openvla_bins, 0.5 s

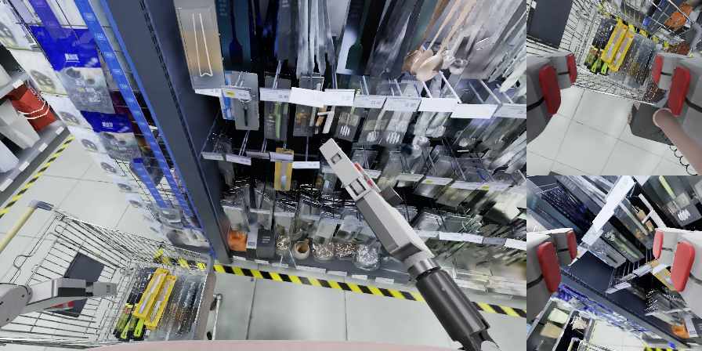R 187 -42 599, -26 -68 68, 66 40 64, 106. L -532 375 778, -4 43 90, 97 -20 14, 106. Base. Camera 1827, -2 -64 -77

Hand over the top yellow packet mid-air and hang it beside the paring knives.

128 128 128 128 128 128 255 128 128 128 128 128 128 255 144 140 121
